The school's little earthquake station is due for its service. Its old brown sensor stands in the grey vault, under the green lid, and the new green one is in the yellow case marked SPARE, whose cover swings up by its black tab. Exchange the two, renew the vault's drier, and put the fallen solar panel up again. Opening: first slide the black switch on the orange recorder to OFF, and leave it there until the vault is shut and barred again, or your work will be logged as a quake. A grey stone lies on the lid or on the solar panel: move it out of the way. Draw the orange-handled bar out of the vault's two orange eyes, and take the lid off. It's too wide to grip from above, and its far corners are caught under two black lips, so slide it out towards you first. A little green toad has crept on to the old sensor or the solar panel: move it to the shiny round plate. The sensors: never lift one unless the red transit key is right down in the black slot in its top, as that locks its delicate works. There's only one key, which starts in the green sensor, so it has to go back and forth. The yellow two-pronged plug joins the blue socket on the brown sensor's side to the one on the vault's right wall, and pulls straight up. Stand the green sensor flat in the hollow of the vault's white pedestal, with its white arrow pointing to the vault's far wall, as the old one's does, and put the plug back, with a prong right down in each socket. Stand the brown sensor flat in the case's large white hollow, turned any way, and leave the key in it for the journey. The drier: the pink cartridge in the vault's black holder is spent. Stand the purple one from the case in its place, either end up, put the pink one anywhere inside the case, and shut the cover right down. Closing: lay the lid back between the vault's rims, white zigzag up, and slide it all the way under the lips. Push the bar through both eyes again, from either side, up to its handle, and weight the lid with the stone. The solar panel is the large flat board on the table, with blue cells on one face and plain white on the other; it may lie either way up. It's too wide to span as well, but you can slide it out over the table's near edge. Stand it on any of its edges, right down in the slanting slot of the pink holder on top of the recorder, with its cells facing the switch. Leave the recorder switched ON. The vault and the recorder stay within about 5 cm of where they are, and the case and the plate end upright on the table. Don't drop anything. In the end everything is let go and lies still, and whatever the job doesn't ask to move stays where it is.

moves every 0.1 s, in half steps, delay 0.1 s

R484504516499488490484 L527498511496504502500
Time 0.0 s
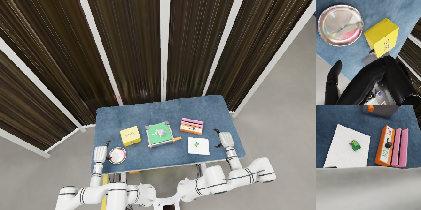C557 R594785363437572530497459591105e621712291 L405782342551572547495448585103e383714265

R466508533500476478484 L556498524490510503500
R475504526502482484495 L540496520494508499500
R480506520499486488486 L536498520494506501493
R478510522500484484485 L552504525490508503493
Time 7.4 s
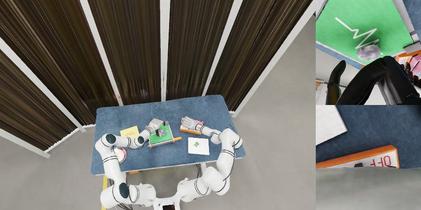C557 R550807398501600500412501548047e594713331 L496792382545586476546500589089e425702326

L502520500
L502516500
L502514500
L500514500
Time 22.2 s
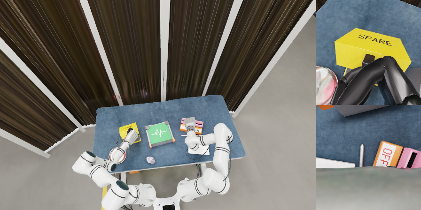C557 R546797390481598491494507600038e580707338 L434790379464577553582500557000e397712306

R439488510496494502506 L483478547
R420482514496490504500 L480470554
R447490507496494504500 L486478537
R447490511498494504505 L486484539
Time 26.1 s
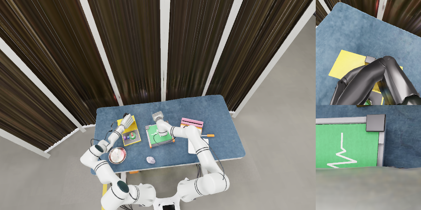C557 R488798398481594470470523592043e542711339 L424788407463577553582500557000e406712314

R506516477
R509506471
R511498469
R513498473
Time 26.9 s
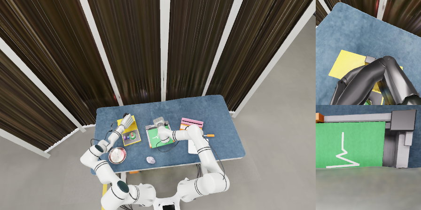C557 R490800388481593470469524592043e545711340 L424788407463577553582500557000e406712314

R507498491
R507498489
R507498489
R507498491
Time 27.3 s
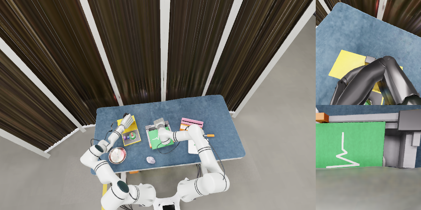C557 R491800385481593470469524592043e546710340 L424788407463577553582500557000e406712314

R504498496
R504498502
R504498504
R504498504
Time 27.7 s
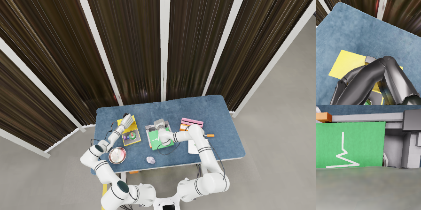C557 R492800385481594470469524592043e547709340 L424788407463577553582500557000e405712314

R504498502
R502498502
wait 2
R499482506498502500500 L506494483
R499462512496504502500 L512486465
R497450510491516511500 L508484463497490490500
R498448502486526519500 L503484472496480481500
R502448496484530520500 L504490476497474476500
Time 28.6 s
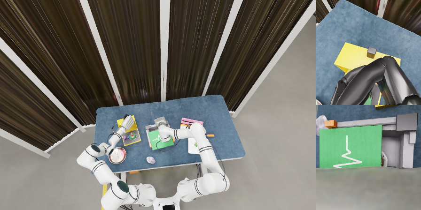C557 R492792385473590466477529593043e549705341 L426784401465579551579496561000e402709312

R507450493484530520500 L506498477497472474500
R512454485484530518500 L506504477497470474500
R514456481482530518500 L510508477497472472500
R519460476482528518500 L512512477497472472514
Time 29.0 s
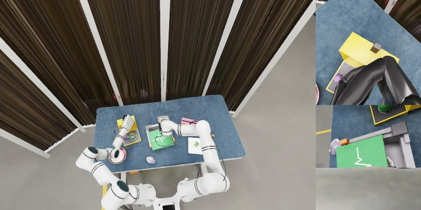C557 R494782382453580463494538592043e555700341 L428783398470585543562483576000e401711310

R523464474484530520500 L510512477497472474510
R525472468482530518500 L512514477495472471514
R528478465482528518500 L510512479497472472511
R528484463484528518500 L512514479497472474516
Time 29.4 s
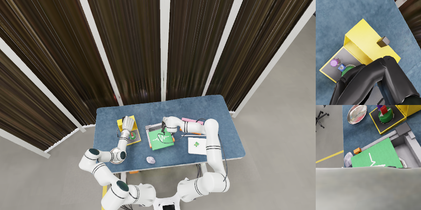C557 R500776375432566467509551585043e565697340 L430784394480591536538473588015e402717310

R532490461482528518500 L512516477497472474513
R530496461482528518500 L514516477497472472517
R530500461482528518500 L512516479497472474513
R530504459482528518500 L512518481497472474517
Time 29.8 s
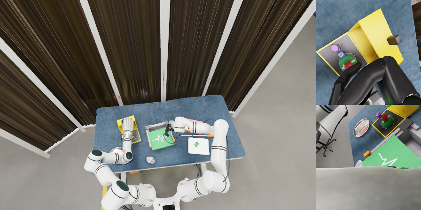C557 R505775368420554475517562577043e575697339 L431786390489594533517469594031e405723310

R530508459482528518500 L514518481497472474513
R528512459482526518496 L514518481497472472517
R526514459482528518500 L514516481497472472513
R524516460482528518500 L514518483497472474517
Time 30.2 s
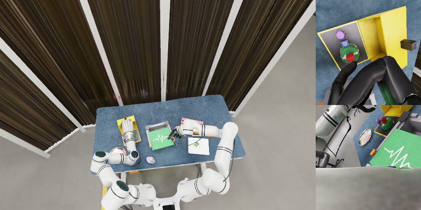C557 R511778360409540488524574563043e587700335 L432789387501595530490470595050e409730310

R524518460482526520500 L514518485499474474513
R522522460482528520500 L514518485499474474509
R520526460482530518500 L512518485497472474506
R516530463482528518500 L513520487497472472505
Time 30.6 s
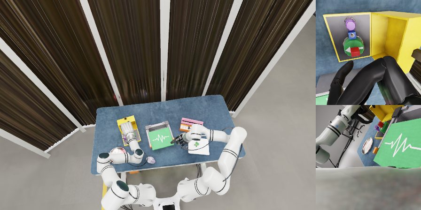C557 R517783352403525506525585546043e598707328 L434793384514594531463476590062e415736310

R512534463482526520500 L513520489499474472500
R509538467482528520500 L511522489499474474500
R504542466482528520500 L509522491497472474500
R493544475482528520500 L511522493497472474500
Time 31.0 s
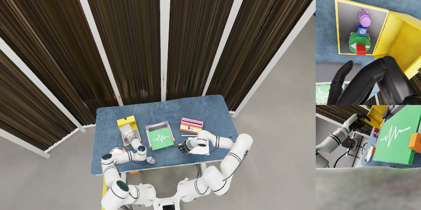C557 R519790347403515522521592533043e605715321 L435796383524591533444485581062e419740309

R484546482480528520500 L511520493499474474500
R474542497482530520500 L509522495499474474500
R469538507482530520500 L506522497499472474500e515500510
R465528510482526520500 L506514499498484484500e507490513
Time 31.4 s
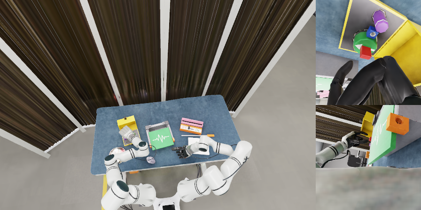C557 R515798346409506541513598516043e606726316 L436801382533586539426498567062e422742310

R469520513484522516500 L504504500
R473514511489518513500 L502498502
R483508504493510507500 L504498502
R485504505495508506500 L504498502
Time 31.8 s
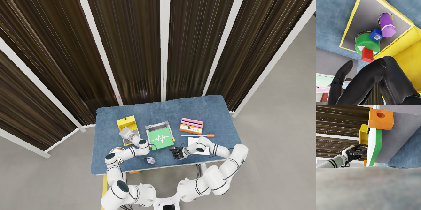C557 R510802349414502551507600507043e604733314 L436801381534586538425500566062e423741311

R485504507495510508500
R483504508495510508500 Le497486510
R487504509493510507500 Le495484512
R485502509495508508500
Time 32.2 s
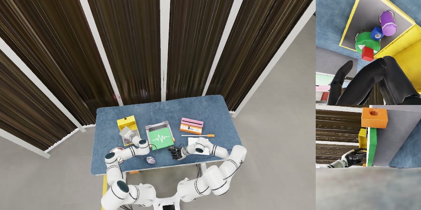C557 R508803350418501557503600503043e603736314 L436801382534586538425500566062e423740312

R485502509495508508500
R487502505495506506500
R492500503
R494498501
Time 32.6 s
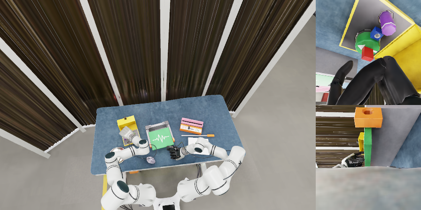C557 R506804351420500560500600500043e602738313 L436801382534586538425500567062e423739312

R496496502
R496498500
R496498500
hold
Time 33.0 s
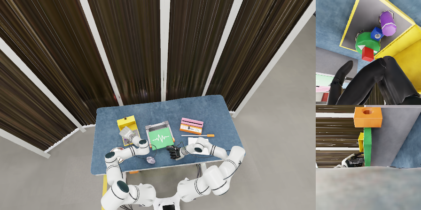C557 R506804351420500560500600500043e601738314 L436801382534586538425500567062e423739312

hold
hold
R485500509
R474500515
R479498512
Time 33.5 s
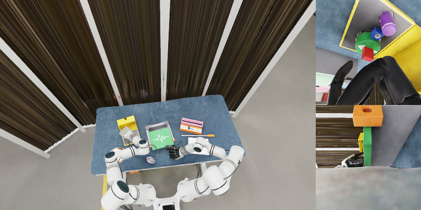C557 R503803353420499561499600500043e600738315 L436801382534586538425500567062e423739312

R485500510
R485502510
R485502509
R487502507
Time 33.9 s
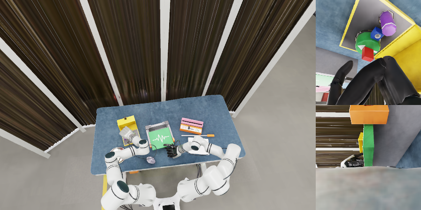C557 R500803355420499560499600500043e596739318 L436801382534586538425500567062e423739312

R491500507
R489500507
R489502507
R491500505
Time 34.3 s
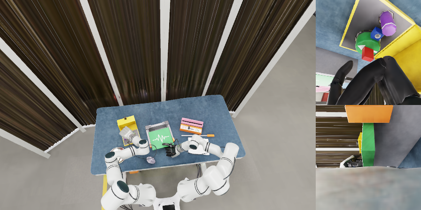C557 R498804357420499560499600500043e594739319 L436801382534586538425500567062e423739312

R496500504500500500460
R500502500500500500460
R500502500500500500491
hold
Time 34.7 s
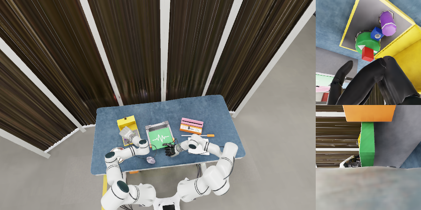C557 R497803357420499560499600500008e594739320 L436801382534586538425500567062e423739312

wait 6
R500490498
R500480498
R500474502
R500472504
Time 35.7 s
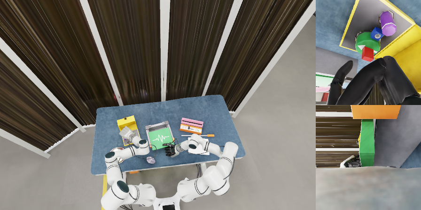C557 R498801357420500561500600500008e594738320 L436801382534586538425500567062e423739312

R500466502
R500460502
R505440492502494500496
R510424483502492500496
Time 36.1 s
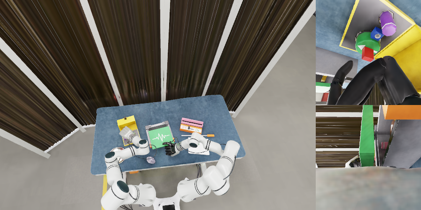C557 R498793356420500559500600499008e596734321 L436801382534586538425500567062e423739312

R520442466502494500496
R529468449502492500496
R534482441500492500496
R532500443502494500496
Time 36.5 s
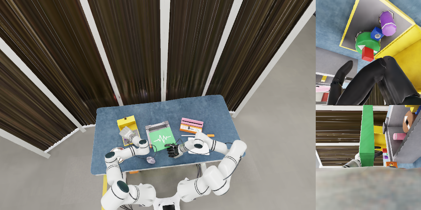C557 R503785346417500555500600500008e603730318 L436801382534586538425500567062e423739312

R530518443502494500496
R530528441500494502496
R520516464
R519524468500498500496
